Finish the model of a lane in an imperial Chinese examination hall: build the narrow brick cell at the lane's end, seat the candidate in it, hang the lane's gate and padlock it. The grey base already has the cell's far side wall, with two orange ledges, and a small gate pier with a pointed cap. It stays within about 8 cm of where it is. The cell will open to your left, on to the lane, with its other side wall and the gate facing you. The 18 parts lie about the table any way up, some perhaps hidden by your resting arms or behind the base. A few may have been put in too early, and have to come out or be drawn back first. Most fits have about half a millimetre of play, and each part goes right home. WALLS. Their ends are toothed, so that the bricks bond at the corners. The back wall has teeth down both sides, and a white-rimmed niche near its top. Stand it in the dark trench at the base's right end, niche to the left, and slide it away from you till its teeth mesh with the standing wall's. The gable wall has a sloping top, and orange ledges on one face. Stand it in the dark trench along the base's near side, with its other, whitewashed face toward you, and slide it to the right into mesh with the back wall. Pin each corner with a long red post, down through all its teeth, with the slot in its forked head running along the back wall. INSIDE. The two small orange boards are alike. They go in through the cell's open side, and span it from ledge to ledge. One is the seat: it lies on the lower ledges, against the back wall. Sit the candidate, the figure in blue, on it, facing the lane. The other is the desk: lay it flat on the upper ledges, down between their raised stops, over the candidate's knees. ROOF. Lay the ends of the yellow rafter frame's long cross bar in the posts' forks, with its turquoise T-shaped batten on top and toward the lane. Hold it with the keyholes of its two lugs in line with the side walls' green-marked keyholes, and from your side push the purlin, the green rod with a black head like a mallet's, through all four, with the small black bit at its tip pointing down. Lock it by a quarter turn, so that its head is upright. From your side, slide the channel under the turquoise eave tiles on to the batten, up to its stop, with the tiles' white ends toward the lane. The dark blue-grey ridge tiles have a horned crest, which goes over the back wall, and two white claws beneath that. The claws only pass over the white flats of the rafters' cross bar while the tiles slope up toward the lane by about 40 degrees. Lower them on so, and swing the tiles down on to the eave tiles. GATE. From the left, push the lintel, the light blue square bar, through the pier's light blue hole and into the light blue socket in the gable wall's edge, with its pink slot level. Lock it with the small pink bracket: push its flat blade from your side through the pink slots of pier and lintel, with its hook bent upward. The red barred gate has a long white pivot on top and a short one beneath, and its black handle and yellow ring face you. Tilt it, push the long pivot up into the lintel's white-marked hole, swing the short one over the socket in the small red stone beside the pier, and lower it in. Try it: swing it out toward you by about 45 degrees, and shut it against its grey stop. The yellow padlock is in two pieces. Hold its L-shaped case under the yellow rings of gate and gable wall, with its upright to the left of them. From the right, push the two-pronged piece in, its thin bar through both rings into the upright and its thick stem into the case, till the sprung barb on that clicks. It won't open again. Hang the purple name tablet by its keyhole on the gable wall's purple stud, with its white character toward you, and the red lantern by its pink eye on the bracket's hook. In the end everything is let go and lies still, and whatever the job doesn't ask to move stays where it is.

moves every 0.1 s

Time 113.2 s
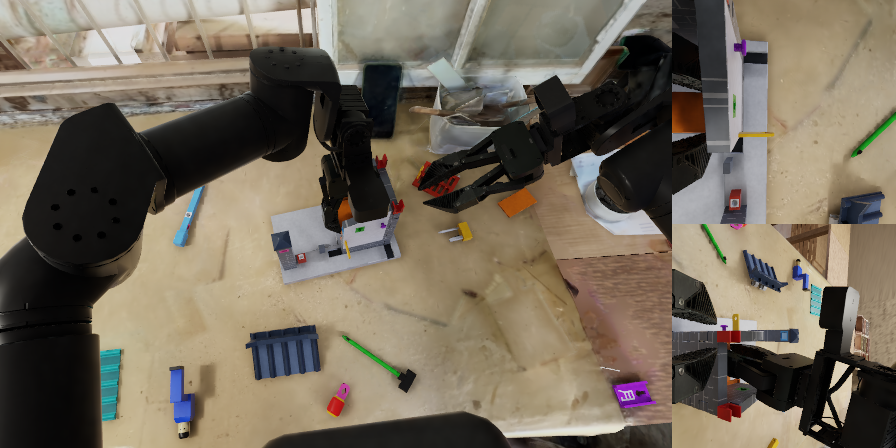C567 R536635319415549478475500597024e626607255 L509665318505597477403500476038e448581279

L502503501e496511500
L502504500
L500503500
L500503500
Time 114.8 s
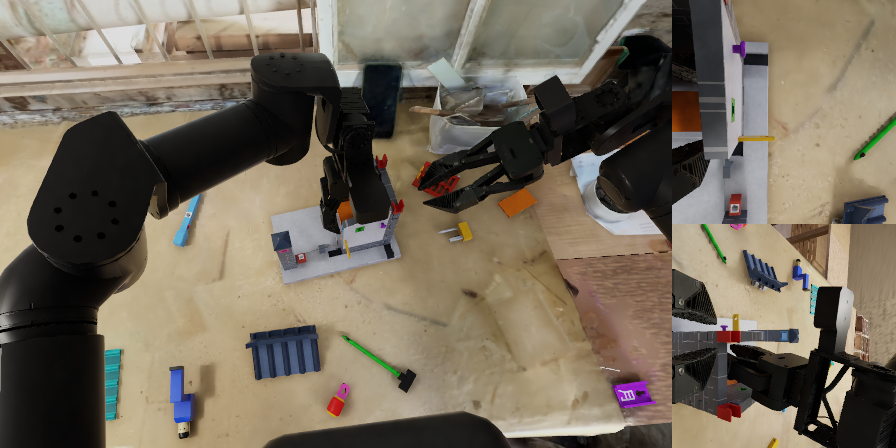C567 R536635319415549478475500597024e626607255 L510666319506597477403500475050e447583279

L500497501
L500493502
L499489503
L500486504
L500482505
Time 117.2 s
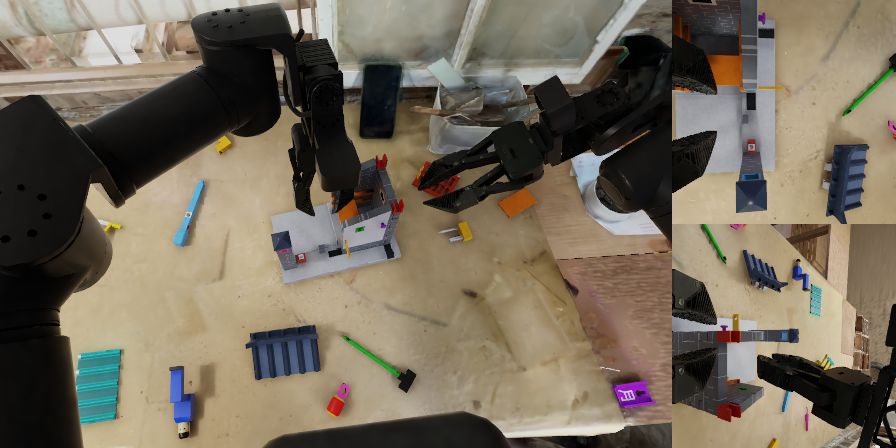C567 R536635319415549478475500597024e626607255 L494648319500596473403494477036e438577277

L447475486496502504500e467475488
L443476480496502503500e463471484
L437481476496500504500
L438486470495500504500
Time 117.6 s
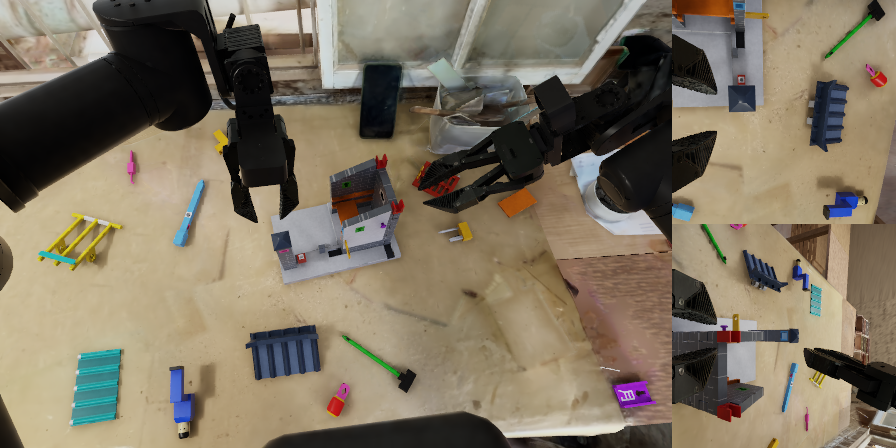C567 R536635319415549478475500597024e626607255 L472639310496594467403488479036e423568270

L441493464494500503500
L444496461494499502500e463478470
L446503458494498503500e467478469
L445507457494497505500
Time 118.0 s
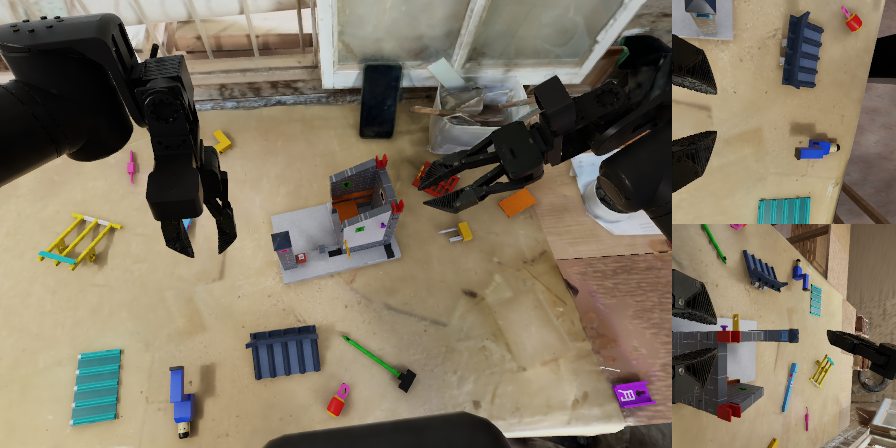C567 R536635319415549478475500597024e626607255 L450639294493591459404483479036e408562258

L455518451492496503500
L463526447492495503500e474497472
L476532444493498499500e476499472
L483533443495500495500
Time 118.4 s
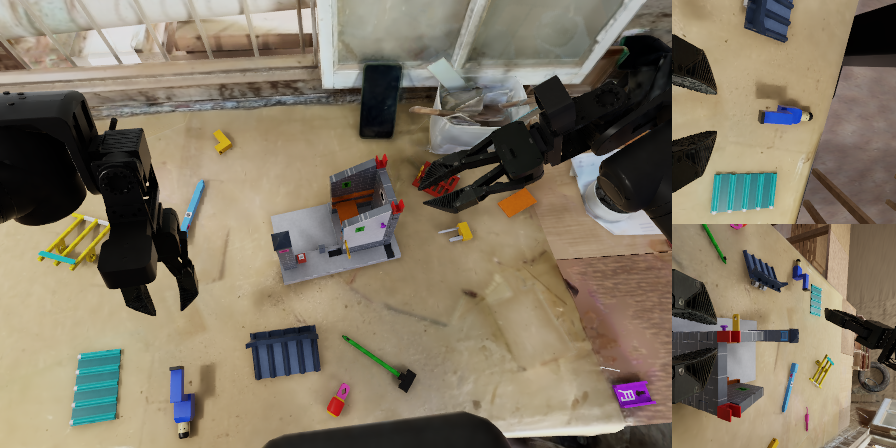C567 R536635319415549478475500597024e626607255 L437650273494587451405480476036e396563246

L493532445497502491500
L499529448499504488500
L503521459500505489500e481515472
L504517466500504490500e486513477
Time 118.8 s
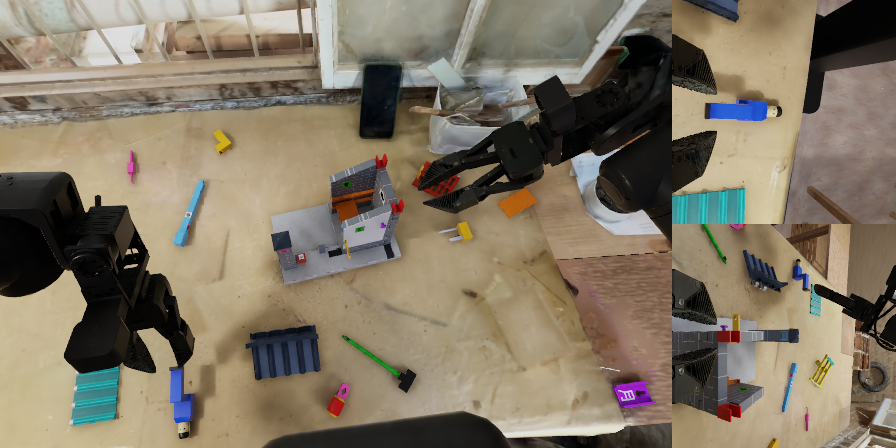C567 R536635319415549478475500597024e626607255 L437660255504587450402494482036e386571233

L503510478501503493500
L503506484500502495500
L502503493
L500501497
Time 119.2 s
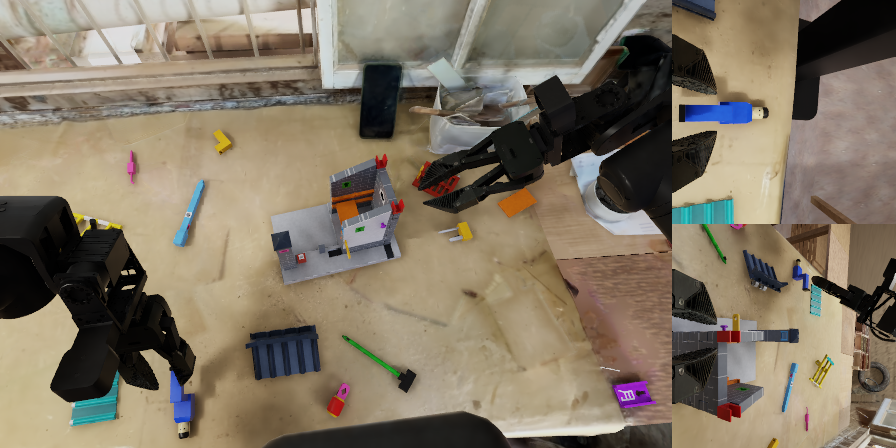C567 R536635319415549478475500597024e626607255 L437663250508587451401500484036e384574229

hold
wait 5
L500505497
L501510494
L502514491
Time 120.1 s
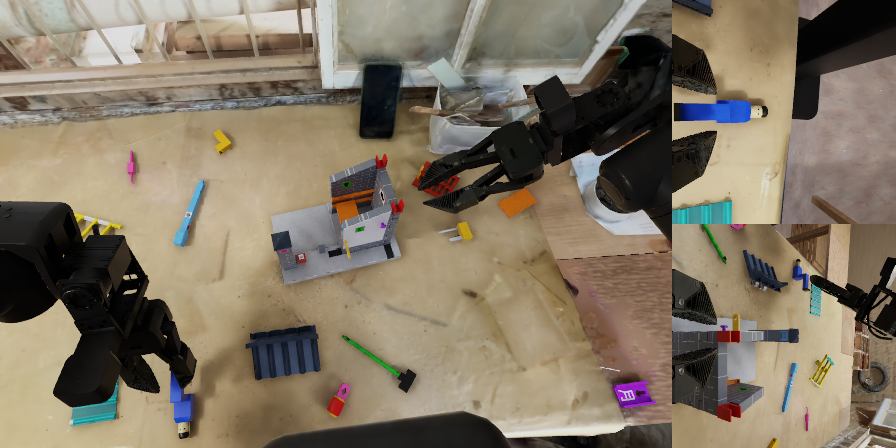C567 R536635319415549478475500597024e626607255 L437665248508587451401500485036e384575229

L502516490499499500500
L502514490
L502512491
L501509494
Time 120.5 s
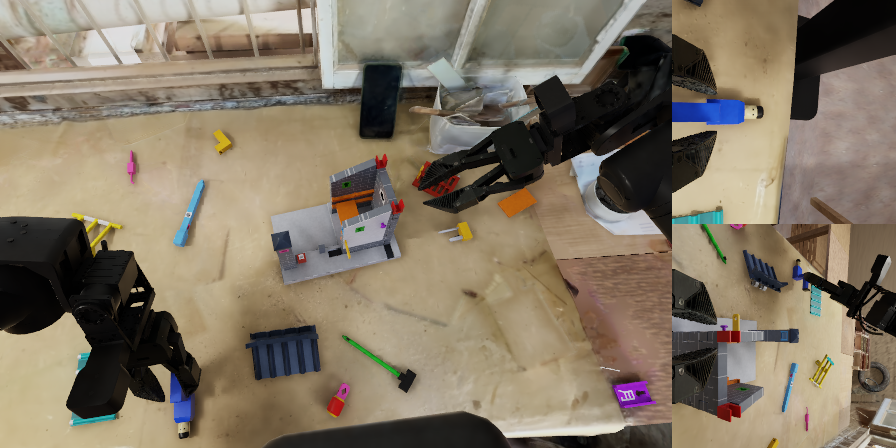C567 R536635319415549478475500597024e626607255 L438670245508586450401500484036e383577228

L501506495
L501503498500499500471
L501502499500500500471
L500501500500500500478
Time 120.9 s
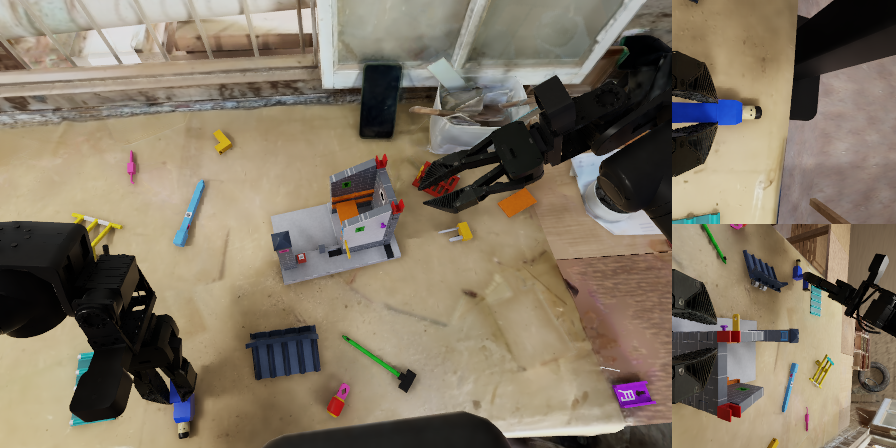C567 R536635319415549478475500597024e626607255 L438671244508586450401500484018e383577228

L500501499500500500490
L500501499500500500490
L500501499500500500490
hold
L500500500
L500500500
L500501499
R500498500502499499507 L500495499
R500496499505498498507 L500490500
R495491496512494496506 L501483503500498500490
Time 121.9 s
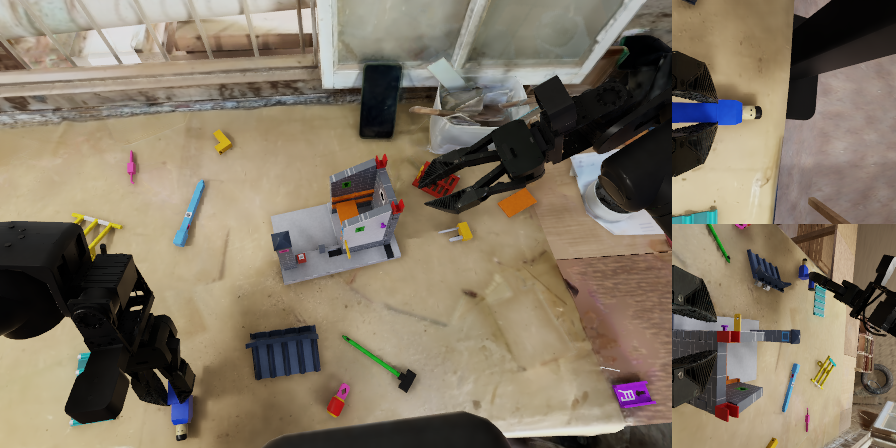C567 R536634319417552479473495596029e626606255 L438669244508586450401500483018e383577226

R492487495518491494500 L502480505500497499490
R479483491525487494500 L504480516499489497490
R468482489529485493500 L506481525497481496490
R458485484531483495500 L505479535497472495490
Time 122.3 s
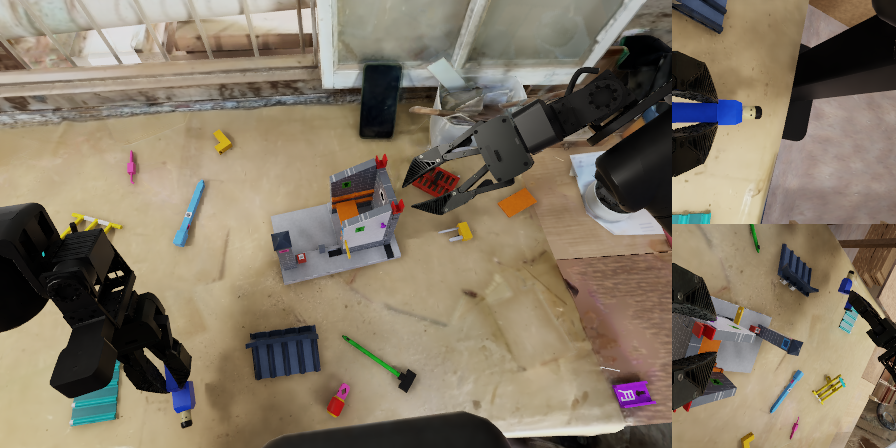C567 R527629316426566487455465582031e625605257 L440660251523583450407503464018e381577223

R453487482532481498500 L505476539497467494490
R448493477532480499500e485516512 L506477541498465493490
R444495474531480500500e481521514 L507478539499465492490e492524467
R438498468526481502500 L509481536499465488490
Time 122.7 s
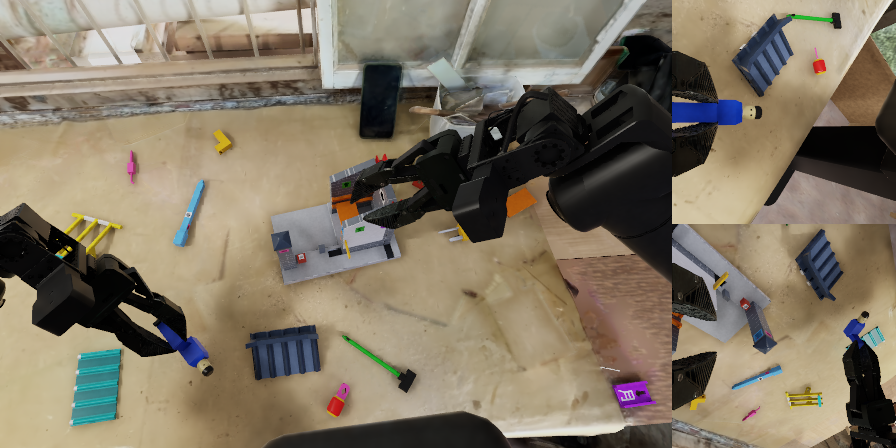C567 R507626308429570499437437545031e619609262 L443652266553577466437510423018e379585212

R438502467523483502500 L511483534500466485490
R439505466521484499500 L513486531497468482490
R439506466518485497500 L514486530495471478490
R444507472515487496500e453516526 L512489527491474476490
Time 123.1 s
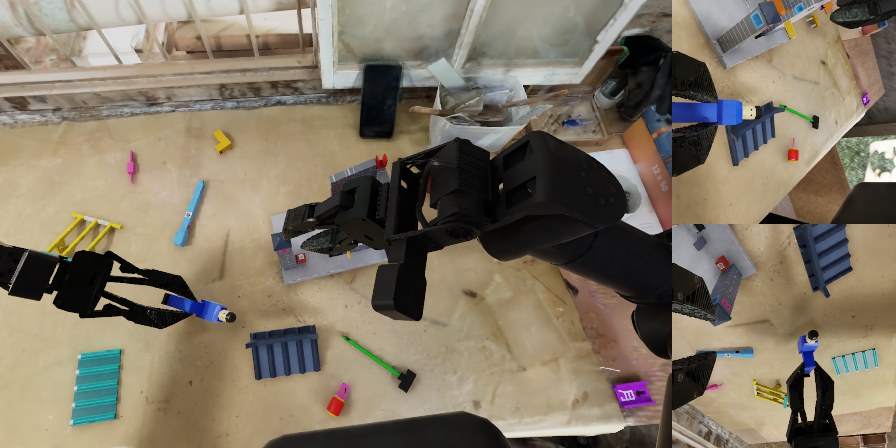C567 R484629297430572506429430511031e606614270 L448646279582557492480516403018e380601200

R449509478514489494500e451514524 L510491524488476475490
R458510485511491494500 L510493520488480476490
R467510490509492494500 L509492517489483478490e508526489
R480508497507494495500 L508492513492487482490e508526489
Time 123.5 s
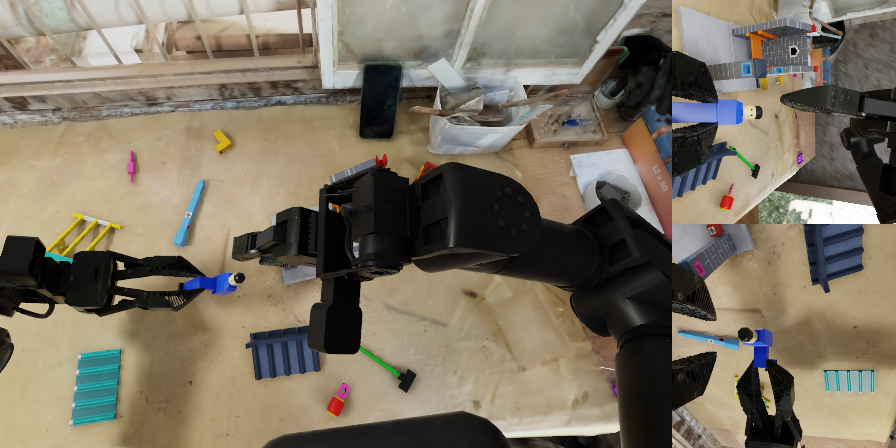C567 R470633292436576510423436492031e591616277 L452643286596527511511501401018e382609196

R487506498505496496500 L508489512496490485490
R494503500503498498500 L506492507498494490490
R497501499 L504495504498496493490
L502496503499498497490
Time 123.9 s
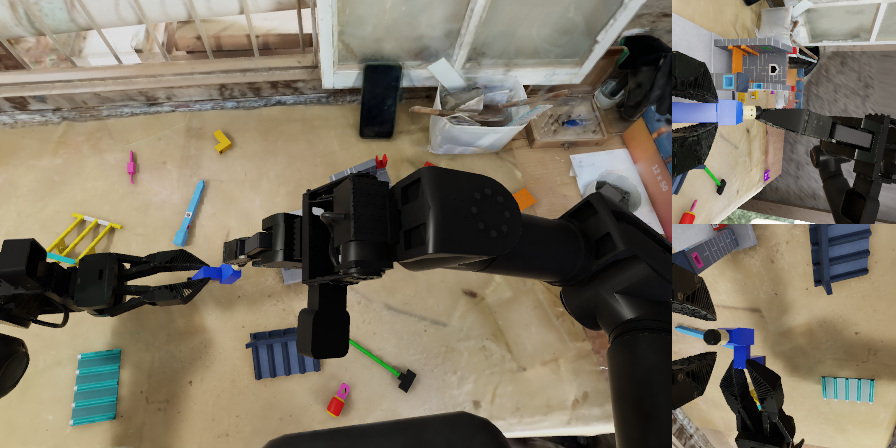C567 R468634292437577511422439488031e588615279 L454641289597515518519496402018e384614193

L501498501
hold
hold
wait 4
R497504500
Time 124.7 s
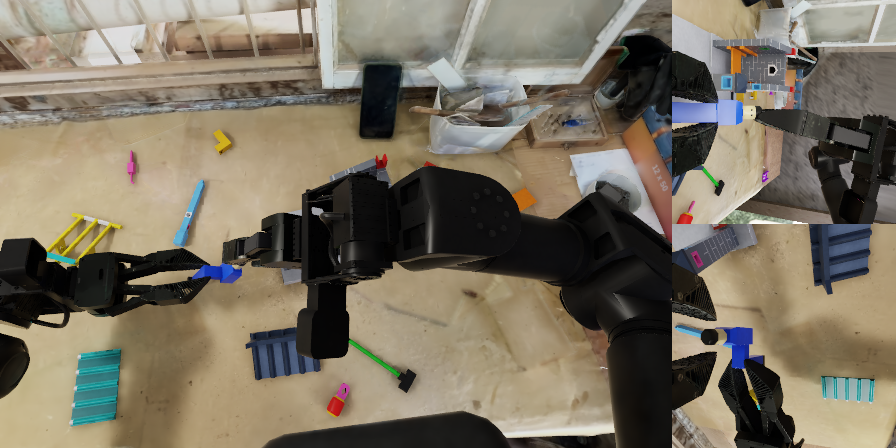C567 R467635292437577511422438488031e588615279 L454640289597514518519496402018e384614193

R494507500499501500500
R492511500
R491512501
R492512500
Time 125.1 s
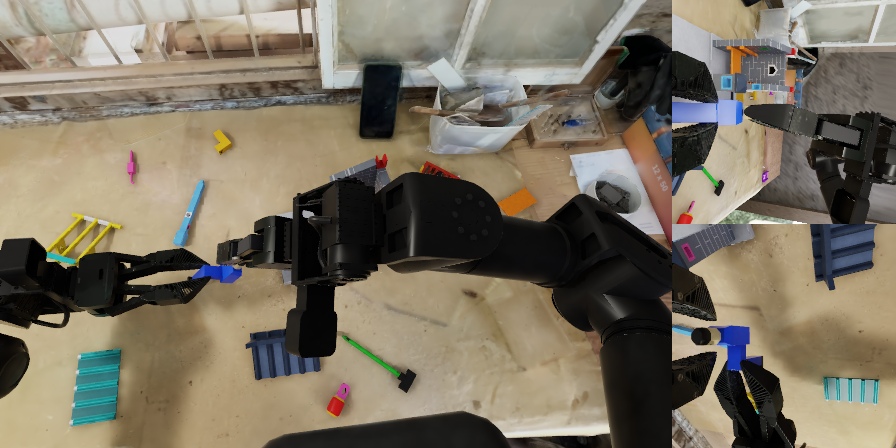C567 R464638293437577511422438489031e586617279 L454640289597514518519496402018e384614193

R493511500
R495508500
R496506500
R498503499499500500477
